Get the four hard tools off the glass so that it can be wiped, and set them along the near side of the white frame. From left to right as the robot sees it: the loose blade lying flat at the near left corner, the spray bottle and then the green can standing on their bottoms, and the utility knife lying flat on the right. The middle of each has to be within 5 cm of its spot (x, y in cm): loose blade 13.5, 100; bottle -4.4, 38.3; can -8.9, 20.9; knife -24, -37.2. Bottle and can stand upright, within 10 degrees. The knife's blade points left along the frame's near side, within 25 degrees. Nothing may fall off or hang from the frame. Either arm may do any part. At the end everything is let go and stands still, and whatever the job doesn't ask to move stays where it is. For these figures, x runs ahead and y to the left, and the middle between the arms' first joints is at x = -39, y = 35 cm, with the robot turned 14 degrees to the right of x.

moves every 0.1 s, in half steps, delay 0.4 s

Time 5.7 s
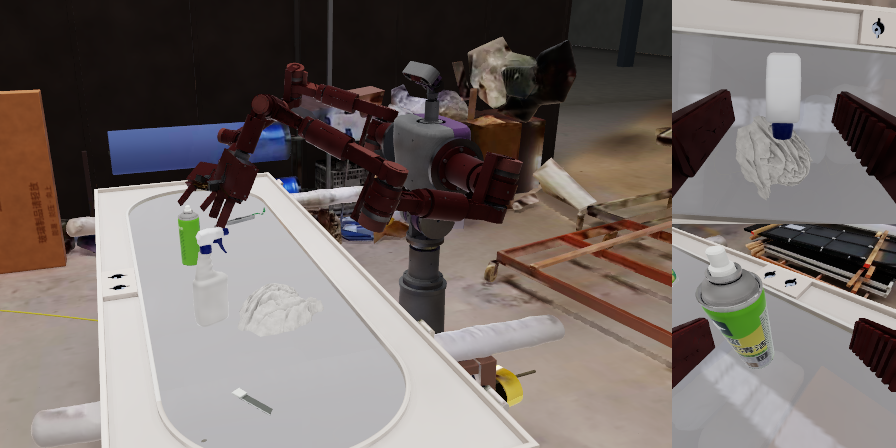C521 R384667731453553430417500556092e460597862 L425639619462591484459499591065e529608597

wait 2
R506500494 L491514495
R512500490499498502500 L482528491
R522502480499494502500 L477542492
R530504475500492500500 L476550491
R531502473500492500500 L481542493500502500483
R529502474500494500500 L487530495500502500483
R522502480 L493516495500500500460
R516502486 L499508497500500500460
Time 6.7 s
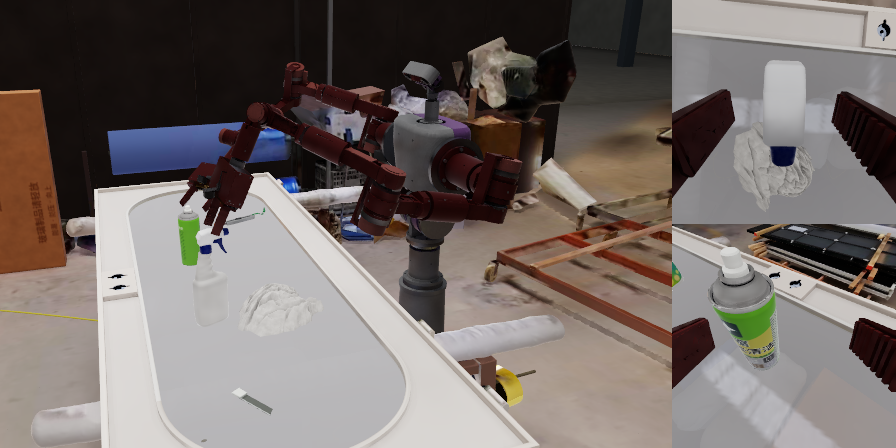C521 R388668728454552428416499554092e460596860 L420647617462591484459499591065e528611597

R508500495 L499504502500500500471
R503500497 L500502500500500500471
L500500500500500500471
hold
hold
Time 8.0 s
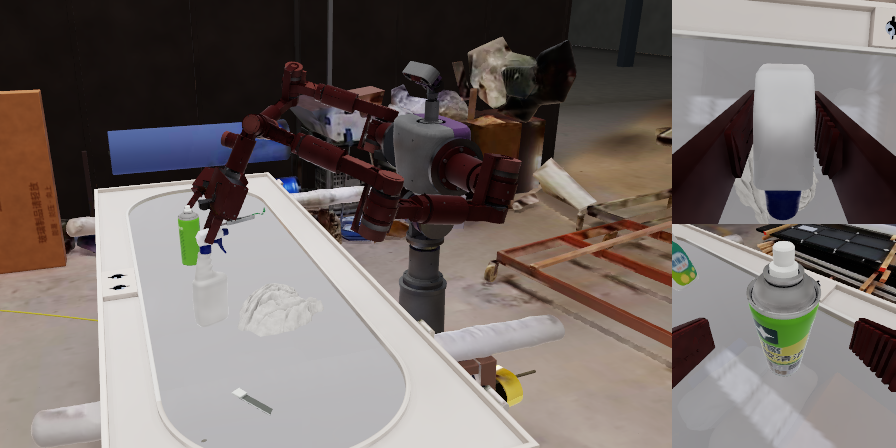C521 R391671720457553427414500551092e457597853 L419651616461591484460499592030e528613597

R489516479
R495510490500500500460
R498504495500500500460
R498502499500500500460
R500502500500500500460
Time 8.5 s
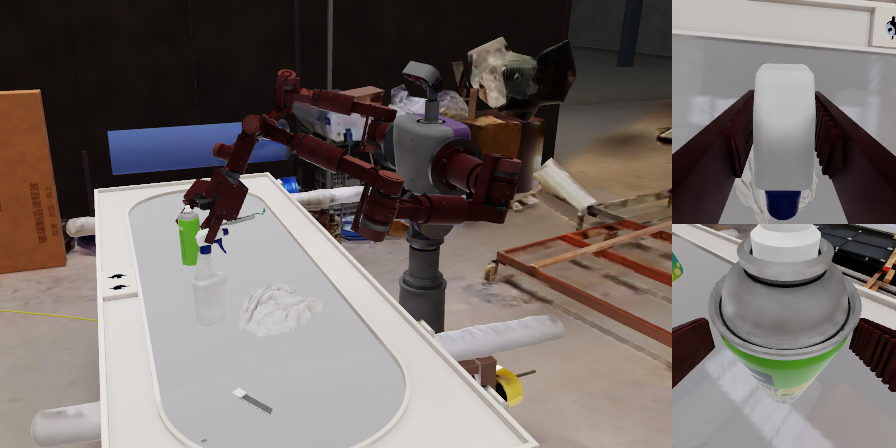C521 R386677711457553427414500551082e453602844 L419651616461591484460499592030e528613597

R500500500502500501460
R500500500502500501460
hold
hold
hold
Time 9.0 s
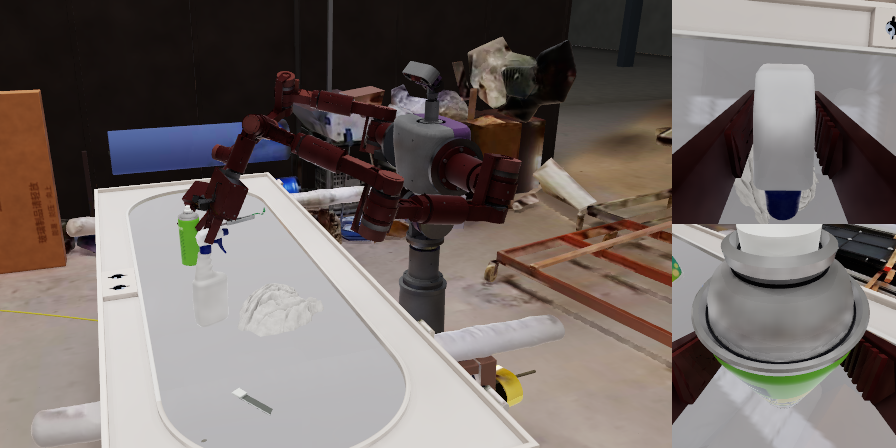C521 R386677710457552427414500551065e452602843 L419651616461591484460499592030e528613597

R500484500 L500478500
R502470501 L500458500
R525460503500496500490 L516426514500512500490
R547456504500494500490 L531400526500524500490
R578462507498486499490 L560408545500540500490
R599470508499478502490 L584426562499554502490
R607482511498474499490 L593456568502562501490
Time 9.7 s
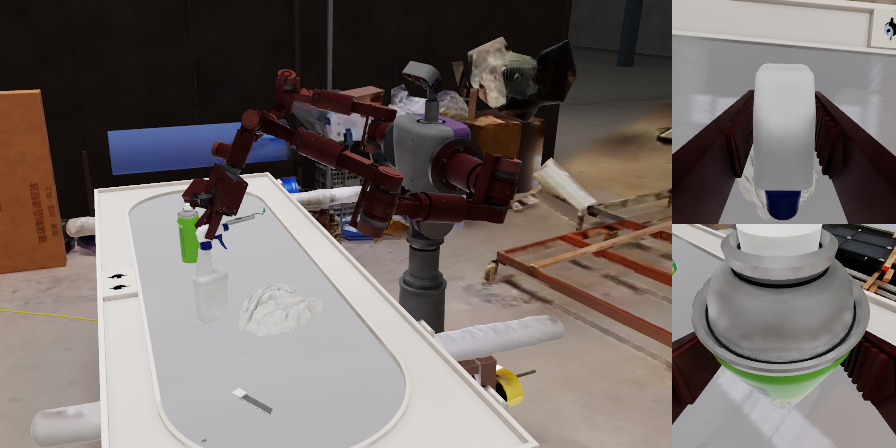C521 R388674711457554427413499550065e453601846 L420644617462591485463500593030e529610597

R609488512500468500490 L591476565502566501490
R610494514499466497490 L588492562502566501490
R610494512499464497490 L584502562502566501490
R610496512499462497490 L583502560500566500490
R613498511499460496490 L583504560500566500490
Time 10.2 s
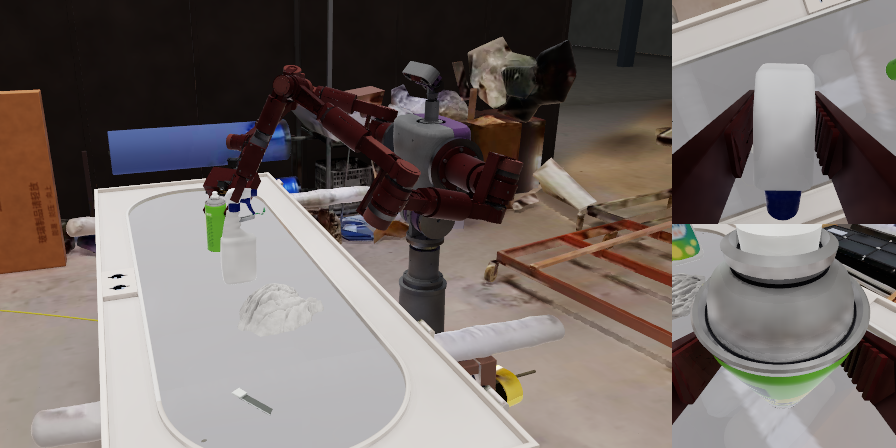C521 R416667713476553419404498527065e457603859 L443627635460591508519500598030e536608588

R612496513499460497490 L583504560502566501490
R613496511501460498490 L583504560502566501490
R610498512501464498490 L586506563500566500490
R611498510500466500490 L591506567501564498490
R612500513500468500490 L599508572501564498490
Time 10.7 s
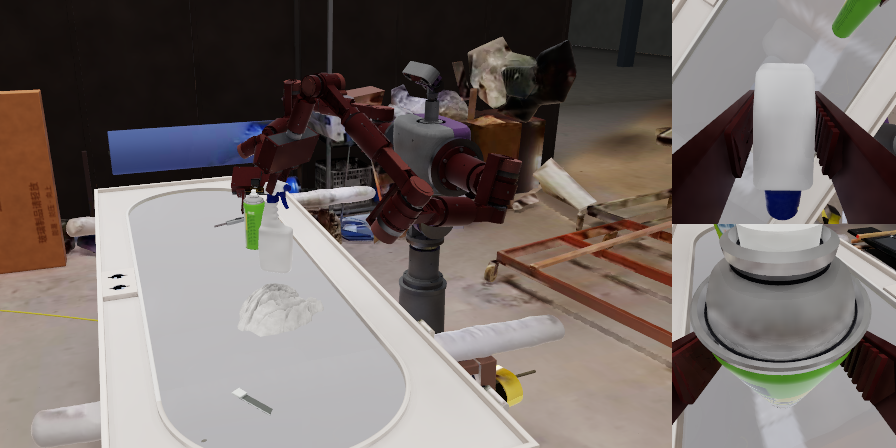C521 R443666716505553415400499493065e459615868 L463628650470591529569500572030e540614582

R612502513501472498490 L604512576500564500490
R607508511501480498490 L604524576500552500490
R601512509500488500490 L602536575500540500490
R584518509500494500490 L581550559500522500490
R568522507 L561560543
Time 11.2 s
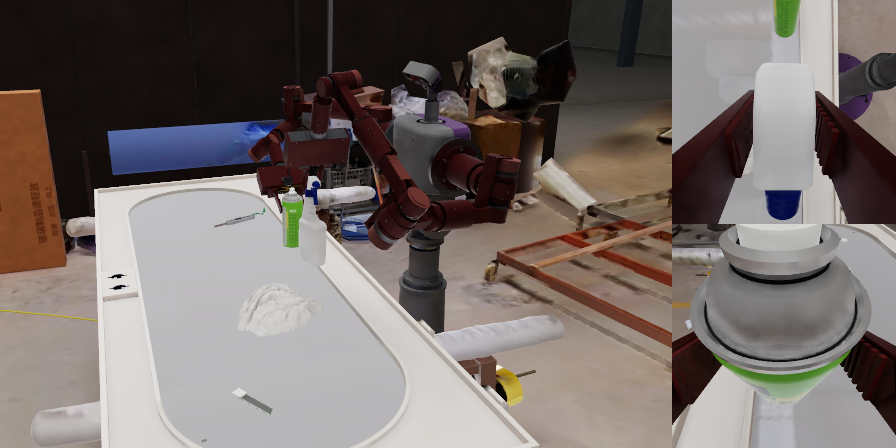C521 R475666719532553422407500462065e459620869 L491631670494591541599500516030e538621583

R543524505 L534554523
R523524502 L514544509
R508514501e499492497 L501524503
R504504501e501488498 L500506500
hold
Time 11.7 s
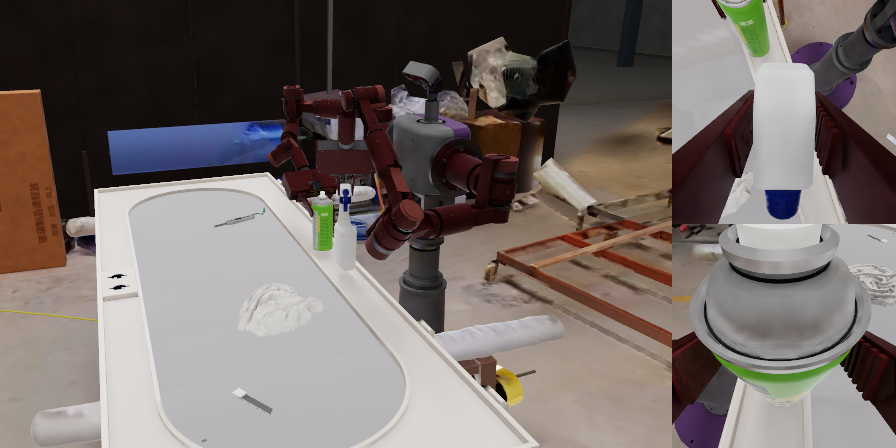C521 R492671721535553423409500458065e459620870 L508643682501591541600499501030e536627584

hold
hold
R500512500 L500510500
R501524498 L500522500
R501522498 L500522500
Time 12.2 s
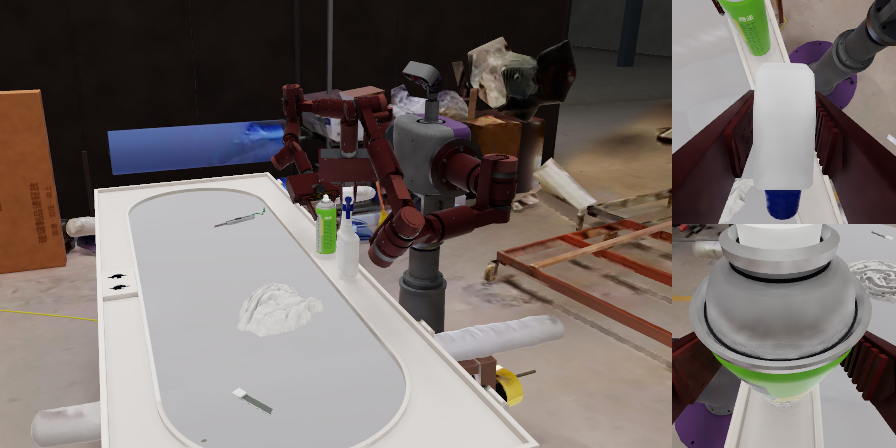C521 R493673721535553423409500459065e459619870 L508646682500591541600499501030e537631584

R500514500 L500516500
R500506500500500500528 L500506500500500500533
R500500500500500500528 L500500500500500500533
R500500500500500500520 L500498500500500500524
hold
hold
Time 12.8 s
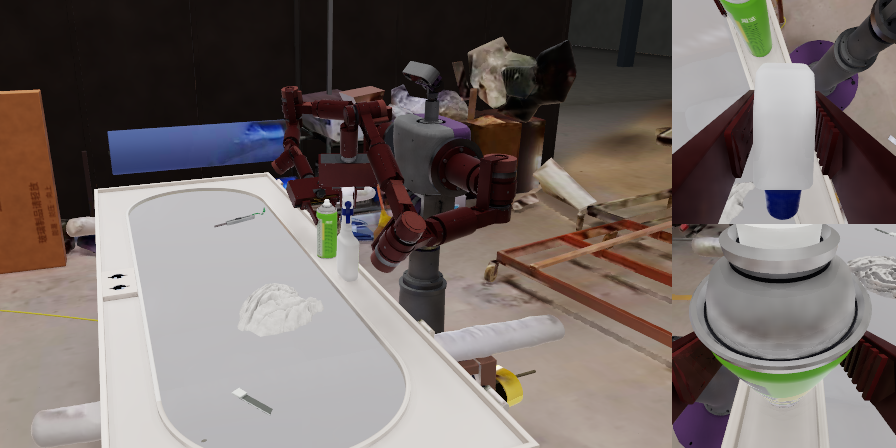C521 R493676721535553423409500458082e459621869 L508649682500591542600499501050e538633583

hold
R496496511 L501482492
R490494522 L500462483
R481490540 L498448471
R476488555 L498442465
R463492561502504501460 L485466441500498500486
R456496563502506501460 L472494418500498500486
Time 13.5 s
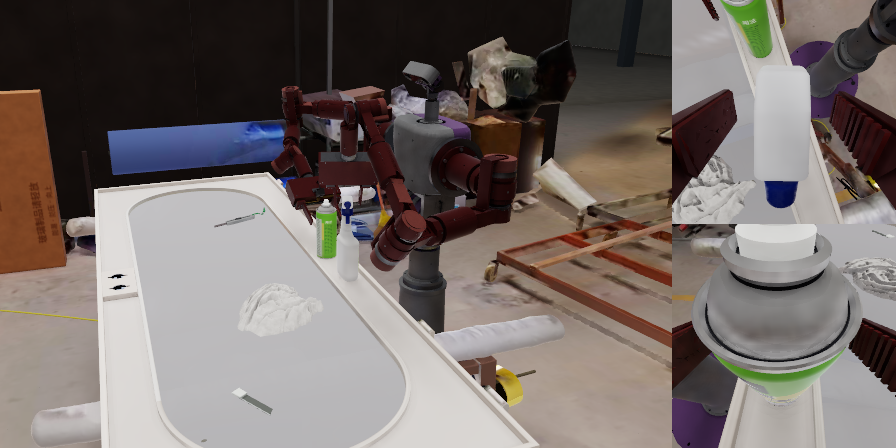C521 R492675723535553423409499459092e461621873 L508645681500591542600499501062e539632582

R444500567508514503479 L462518395500490500494
R434508570513522505494e554464556 L457530384502482501500
R430510570517528506500e556456550 L454538379500476500500
R431510568519532505500 L453542379500472500500
R429510568521536506500 L452544380500468500500
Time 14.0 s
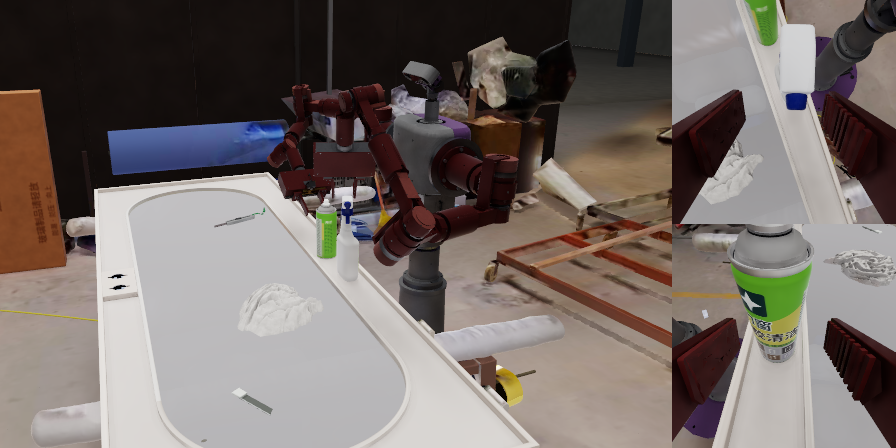C521 R480674740529556422406500465054e473618888 L501640660498591542600500506050e546631576

R429512568523538506500 L454544381500464500500
R429510566524540504500 L454546381500462500500
R433510563525540503500 L454546381500462500500
R435510562526538499500e510458497 L454546381500460500500
R435512562527538497500e500452487 L454546381500460500500
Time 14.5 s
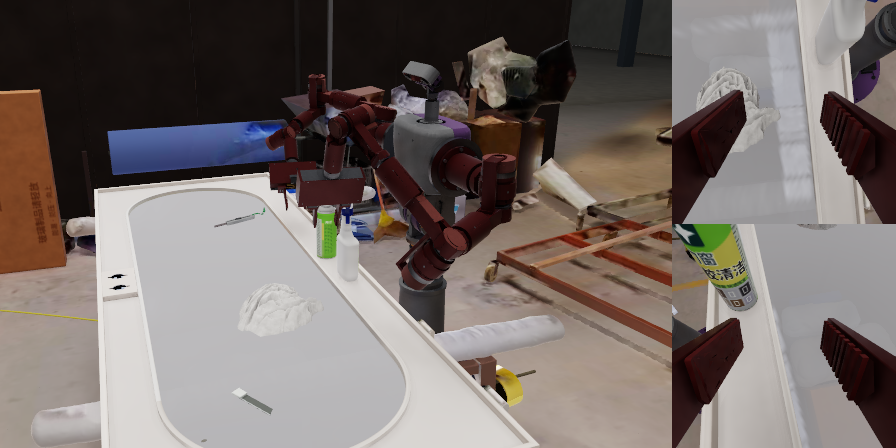C521 R463677757505570429400501494052e483611897 L489649631487591540595501530049e560638567

R433510561525540496500 L454548381500460500500
R435512562525540494500 L454548381497458501500
R433514563524540492500 L454548381497460501500
R433516563523538489500 L453546383500462500500
R430518564521536489500 L455546384500464500500
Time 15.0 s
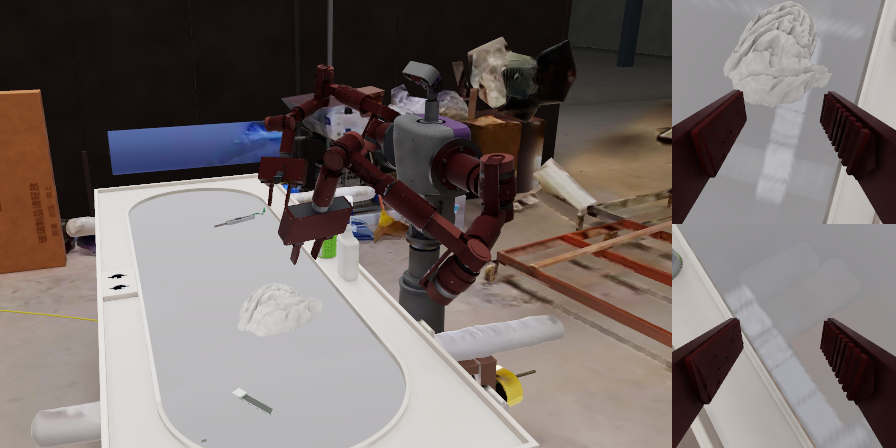C521 R447680773484585450405501531052e486602897 L476661600473590533579501562049e571643563

R430520564519536488500 L455546384498466499500
R433526563516532486500 L454550386500468500500
R433528561513528488500 L454554387500472500500
R438532554510520491500e482496481 L454558392500478500500
R444534548506514494500e485500484 L453562396500482500500
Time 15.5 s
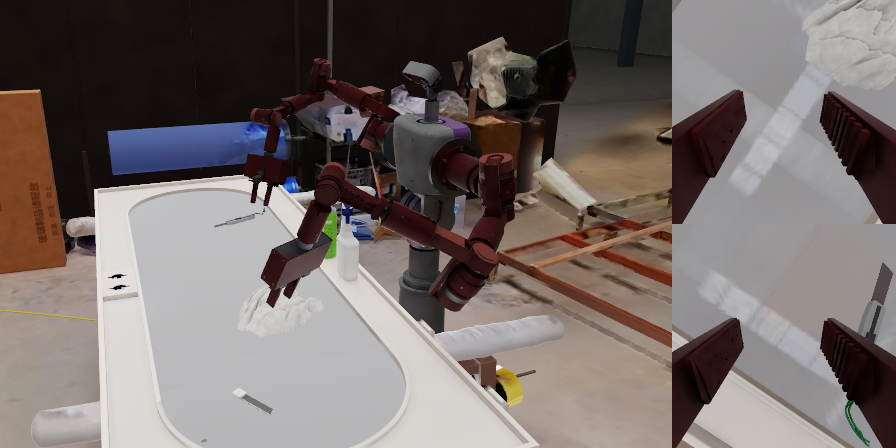C521 R426685792480595476424500565052e481596890 L462675565462591519549502587049e572644563

R457536536503506497500 L458562417500490500500
R466538524 L464562436
R481532512 L475552463
R490526505 L484540486
R496514501 L492522497
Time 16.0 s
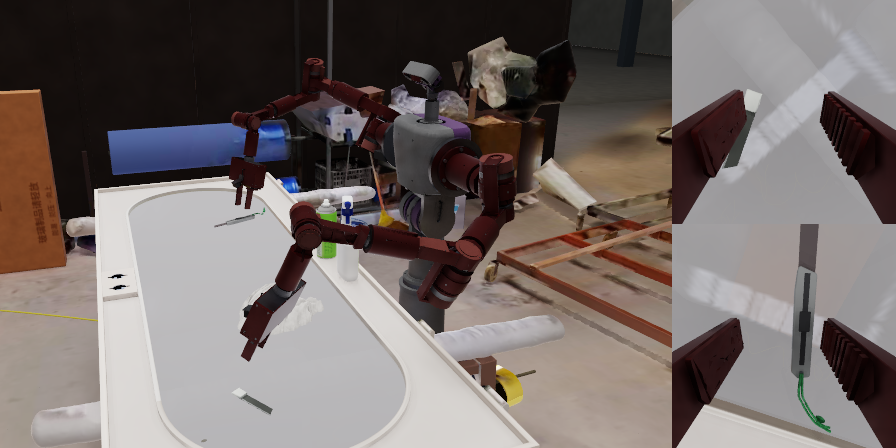C521 R413693804484598486433500575052e477596886 L452689540460591512535503594049e564644566

R500504500 L498508499
hold
hold
R501518503500502500500 L497516501500502500500
R501534504 L492532504500506500500
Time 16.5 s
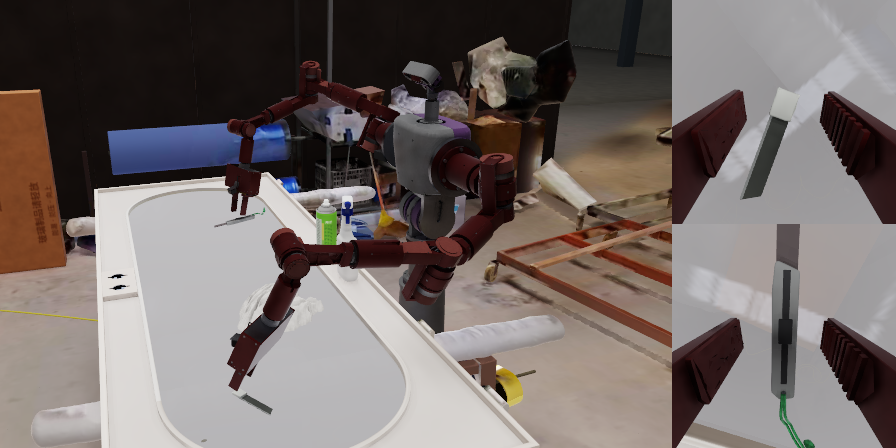C521 R410698805484598486433500575052e475598885 L448698535459591512535503594049e557644570

R501538504500502500489 L492536504
R498532499500502500489 L492530504
R498520499500500500460 L497518501500500500460
R500508500500500500460 L499508502500500500460
R500502500500500500478 L500502500500500500473
R500500500500500500478 L500500500500500500479
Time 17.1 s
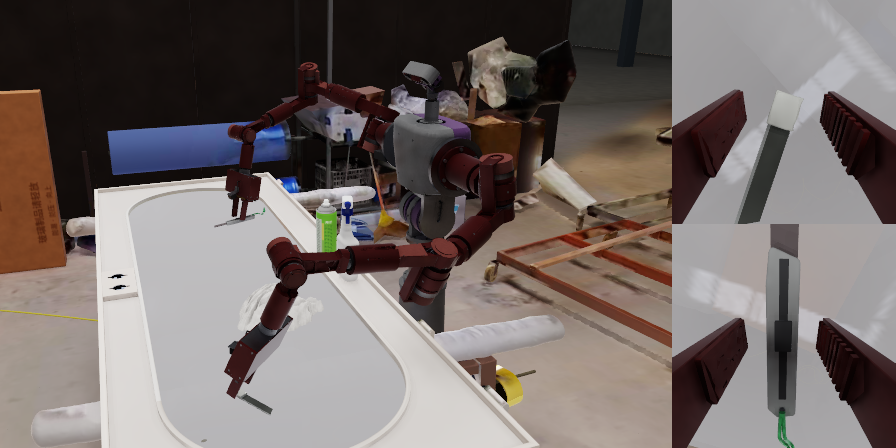C521 R410705806484598485435501576044e474600885 L446704535460591513537503593049e555645572

R500500500500500500478 L500500500500500500479
L500500500500500500479
R499486502 L502482501
R501472503 L506462500
R510460520500492500490 L542454500500502500490
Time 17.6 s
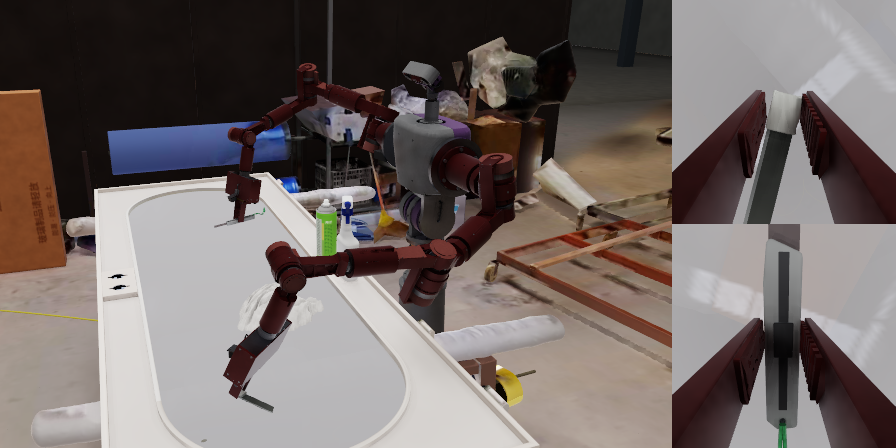C521 R410706805484598485434501576023e474600886 L446705535459590513537503593022e557646571

R518456538500484500490 L578454501500504500490
R531462562500468500490 L612468496498510499490
R539470580500456500490 L628480500498514499490
R538482582498452499490 L634490500500516500490
R537488575498450499490 L634494500500520500490
R535492572498450499490 L636496500500520500490
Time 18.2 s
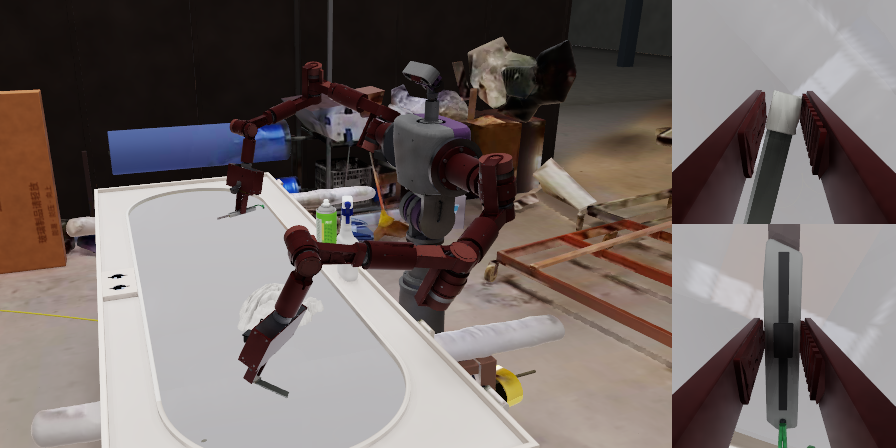C521 R414696816486598484421499561023e483601894 L463694537461591515543504590022e574647564

R532494569498450499490 L636498500501520498490
R534496570500450500490 L636498500501520498490
R536496571500450500490 L633498502500520500490
R536498577500448500490 L635500502500518500490
R538500582500448500490 L635500502501518498490
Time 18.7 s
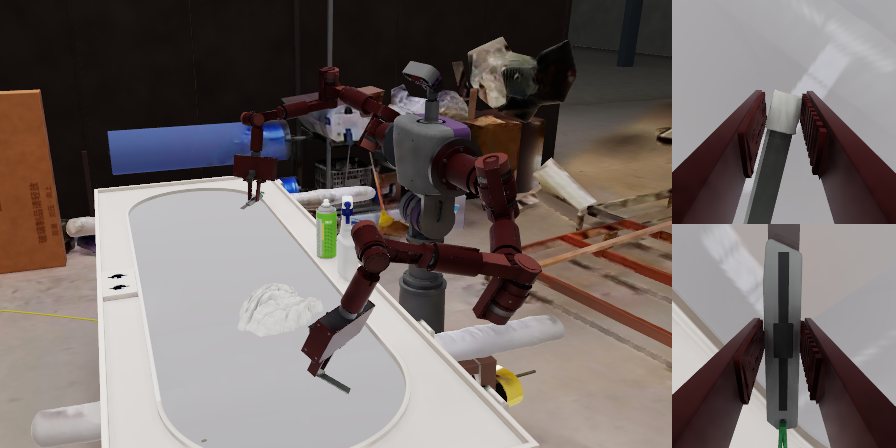C521 R423694834495598479402499521023e497608906 L495693538464591522558503582022e602648558

R541506585498458499490 L634504500501514498490
R541510585498466499490 L632508501500510500490
R534516570500482500490 L614516501
R526520556 L600522500
R516522533 L566528500
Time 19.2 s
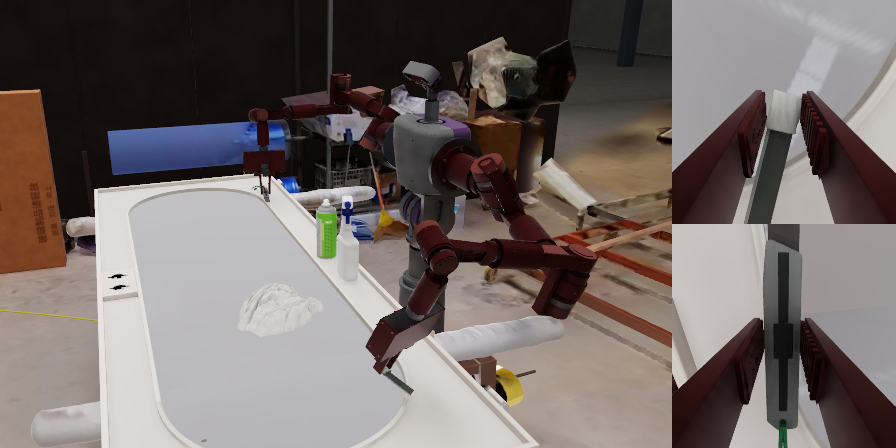C521 R435694857506598479405499470023e510616913 L533693539468590529572503569022e633638561

R509524516 L539532499
R504514506 L515520501
R501504503 L504506499
hold
hold
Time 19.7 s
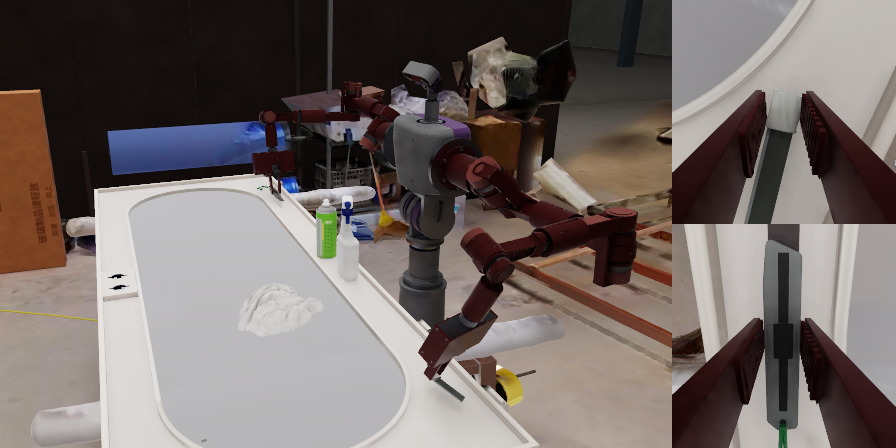C521 R440700868507598480406500466023e518622916 L550698539468590529573504569022e650625566

R500512500 L500510500
R500524500 L500522500
R502522501 L500520500
R502516501 L500516500
R500506500500500500522 L500506500500500500521
R500500500500500500522 L502500501500500500521
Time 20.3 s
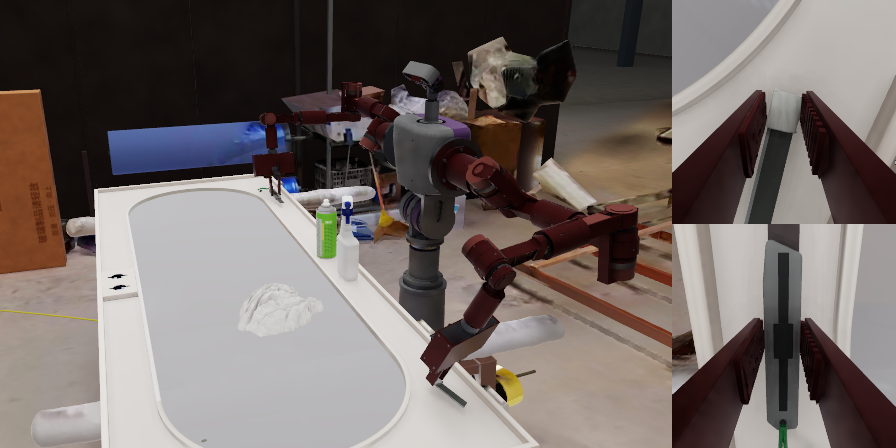C521 R440702868507598480406499466023e519623916 L551701539468591528573504569022e651623566

R500498500500500500514 L500498500500500500513
hold
hold
hold
R498478499 L501478498
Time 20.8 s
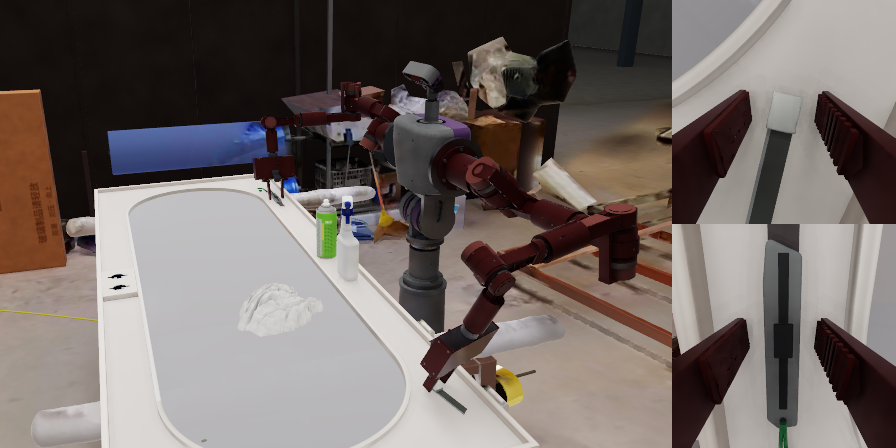C521 R440704868507598480406500466044e519623916 L551703539469590529573504569042e651623566

R500456500 L501458498
R498420499500500500540 L501420498500500500540
R497392501500500500540 L501392496500500500540
R497390501499500502527 L499390496499500502528
R497398501499500502509 L499400497499500502510
R497426501 L498426499
R498450499 L498448499
